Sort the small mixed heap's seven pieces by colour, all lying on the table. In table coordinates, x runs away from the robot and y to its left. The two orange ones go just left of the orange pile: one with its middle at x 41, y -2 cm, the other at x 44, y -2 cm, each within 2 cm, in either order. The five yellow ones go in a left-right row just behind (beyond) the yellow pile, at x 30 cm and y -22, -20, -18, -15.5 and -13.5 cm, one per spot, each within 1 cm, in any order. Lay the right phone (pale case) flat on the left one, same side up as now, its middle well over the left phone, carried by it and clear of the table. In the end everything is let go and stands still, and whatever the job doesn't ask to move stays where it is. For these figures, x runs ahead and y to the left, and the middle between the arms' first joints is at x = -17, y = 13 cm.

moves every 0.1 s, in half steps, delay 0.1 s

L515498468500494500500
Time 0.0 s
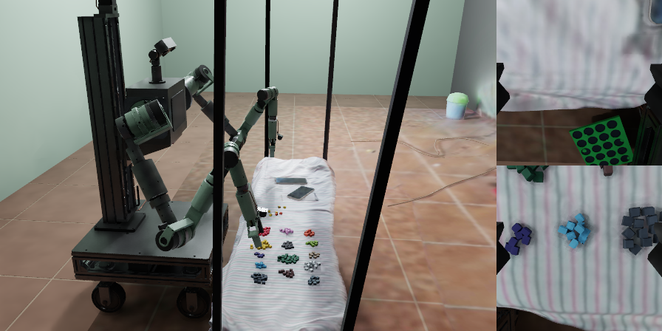C520 R511692583530595498490501400078e447675571 L531691810501600502492502400077e491667827

L531496432500492500500
L546494403498486500500
L553494386498476500500e545472427
L554492380498474498500e545468425
L556492384498472500500
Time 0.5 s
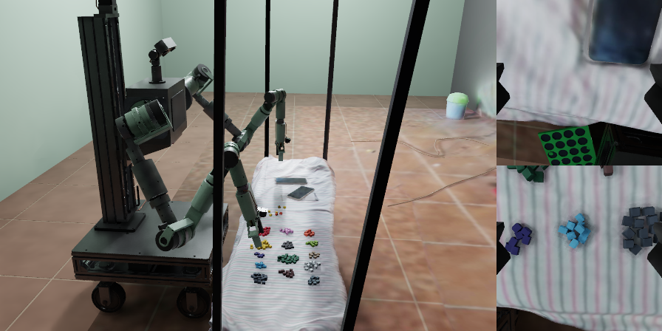C520 R511692583530595498490501400077e447675571 L542691787500600501512501401077e498663813

L556490382498470500500
L554488380500472498500
L554490380500476498500
L554490382498478500500
L543492405498484500500
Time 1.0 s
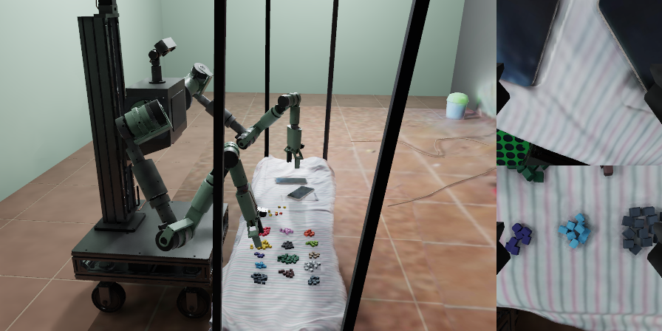C520 R511692583530595498490501400077e447675571 L557690757499600501539501408077e506653792

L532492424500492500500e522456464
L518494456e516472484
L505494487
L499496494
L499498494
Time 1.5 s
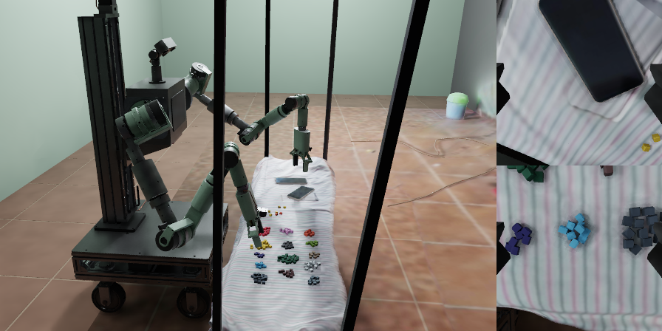C520 R511692583530595498490501400077e447675571 L561689748499600500543501410077e508648784

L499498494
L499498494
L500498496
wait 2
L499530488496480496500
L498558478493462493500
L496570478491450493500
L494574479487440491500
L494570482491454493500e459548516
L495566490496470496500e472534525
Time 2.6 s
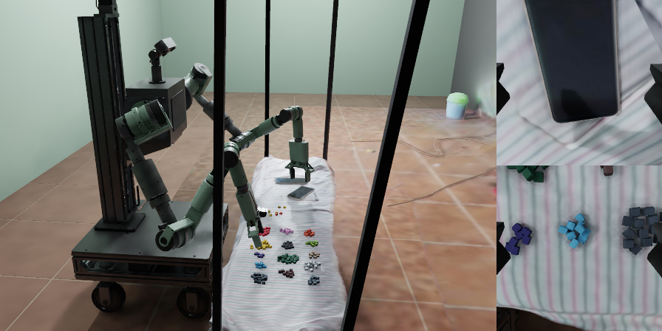C520 R511692583530595498490501400077e447675571 L560706741508599494578490438077e499658784

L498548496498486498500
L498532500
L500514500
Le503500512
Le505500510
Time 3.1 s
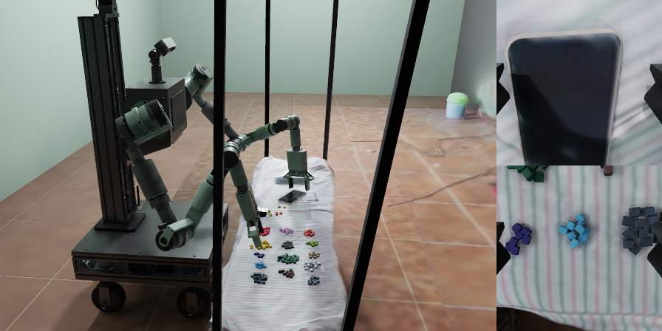C520 R511692583530595498490501400077e447675571 L561713741510599493581488443077e496662787

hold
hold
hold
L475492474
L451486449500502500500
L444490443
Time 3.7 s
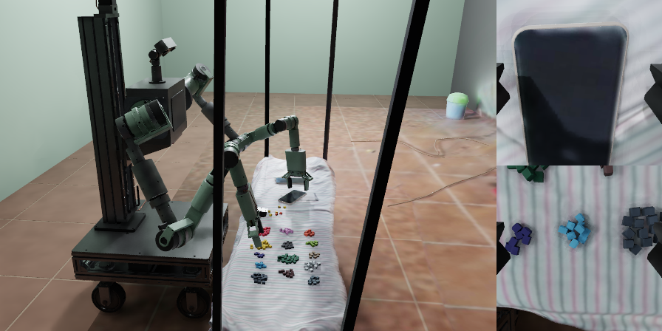C520 R511692583530595498490501400077e447675571 L556711736510599493581488443077e495663786

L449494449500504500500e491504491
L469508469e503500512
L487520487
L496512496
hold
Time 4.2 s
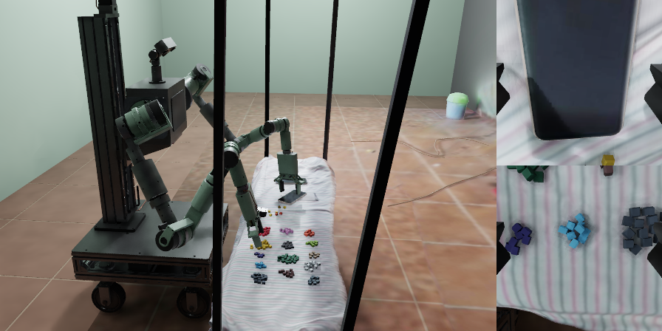C520 R511692583530595498490501400077e447675571 L549712728510599493580488441077e492664784

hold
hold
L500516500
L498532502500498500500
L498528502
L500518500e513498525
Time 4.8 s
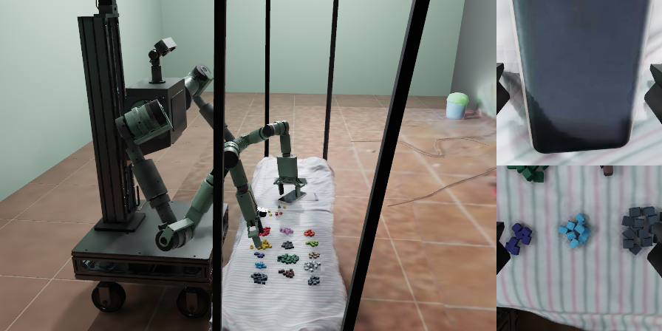C520 R511692583530595498490501400077e447675571 L548717729510599493581488442077e492664785

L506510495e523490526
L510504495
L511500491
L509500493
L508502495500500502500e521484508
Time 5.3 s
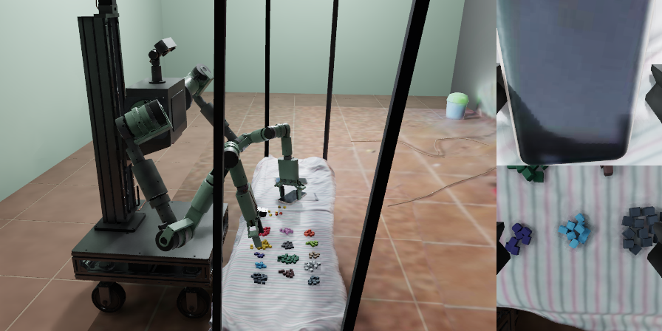C520 R511692583530595498490501400077e447675571 L550718727510599493581488442078e495662787

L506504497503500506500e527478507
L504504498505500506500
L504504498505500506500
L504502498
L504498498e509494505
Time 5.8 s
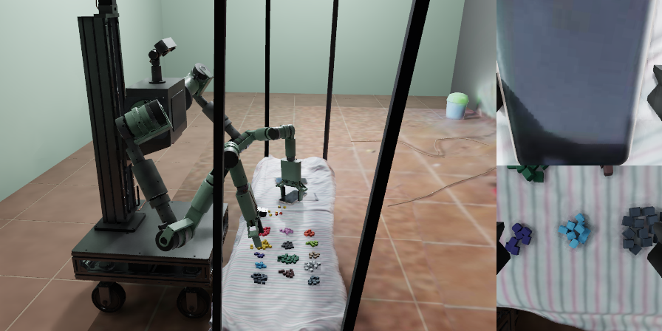C520 R511692583530595498490501400077e447675571 L551719727505600496582494442079e499658786

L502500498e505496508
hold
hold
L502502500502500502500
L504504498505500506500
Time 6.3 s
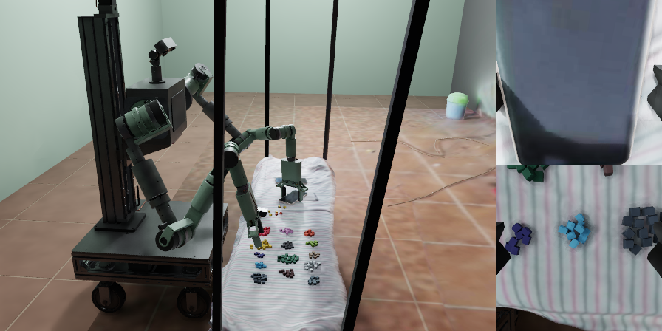C520 R511692583530595498490501400077e447675571 L551719727504600497582495443079e501657786

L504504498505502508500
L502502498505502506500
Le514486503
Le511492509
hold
